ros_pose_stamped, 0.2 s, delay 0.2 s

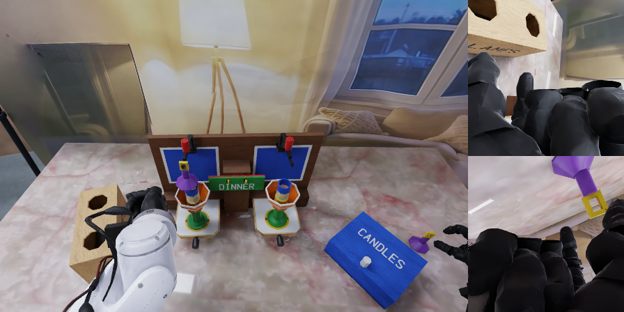R 438 -575 77, 72 54 -43, -60 80 -1, 35, tips -19 -127 181, -16 -175 184, -18 -134 104, -4 -136 98, 14 -135 95. L 392 237 203, -1 59 -81, 100 -3 -3, 28, tips 9 134 195, 10 173 183, 1 131 108, 14 131 99, 30 132 94. Camera 84 -9 723, 71 2 -70, 3 -100 0
right_pose: {position: {x: 0.4383, y: -0.5750, z: 0.0773}, orientation: {x: -0.271, y: 0.802, z: 0.165, w: 0.506}}
right_gripper: {position: 0.0349}
right_thumb: {thumb_x: -0.0194, thumb_y: -0.1272, thumb_z: 0.1809}
right_index: {index_x: -0.0159, index_y: -0.1745, index_z: 0.1842}
right_middle: {middle_x: -0.0179, middle_y: -0.1340, middle_z: 0.1041}
right_ring: {ring_x: -0.0040, ring_y: -0.1360, ring_z: 0.0979}
right_little: {little_x: 0.0136, little_y: -0.1346, little_z: 0.0952}
left_pose: {position: {x: 0.3919, y: 0.2366, z: 0.2033}, orientation: {x: -0.683, y: -0.660, z: -0.213, w: 0.227}}
left_gripper: {position: 0.0278}
left_thumb: {thumb_x: 0.0092, thumb_y: 0.1340, thumb_z: 0.1949}
left_index: {index_x: 0.0100, index_y: 0.1729, index_z: 0.1829}
left_middle: {middle_x: 0.0008, middle_y: 0.1306, middle_z: 0.1082}
left_ring: {ring_x: 0.0139, ring_y: 0.1309, ring_z: 0.0987}
left_little: {little_x: 0.0302, little_y: 0.1315, little_z: 0.0939}

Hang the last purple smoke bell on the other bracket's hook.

right_pose: {position: {x: 0.4341, y: -0.5757, z: 0.0648}, orientation: {x: -0.261, y: 0.806, z: 0.163, w: 0.505}}
right_gripper: {position: 0.0378}
right_thumb: {thumb_x: -0.0187, thumb_y: -0.1277, thumb_z: 0.1807}
right_index: {index_x: -0.0154, index_y: -0.1739, index_z: 0.1839}
left_pose: {position: {x: 0.3919, y: 0.2367, z: 0.2034}, orientation: {x: -0.684, y: -0.660, z: -0.214, w: 0.226}}
left_gripper: {position: 0.0300}
left_thumb: {thumb_x: 0.0095, thumb_y: 0.1338, thumb_z: 0.1949}
left_index: {index_x: 0.0102, index_y: 0.1727, index_z: 0.1828}
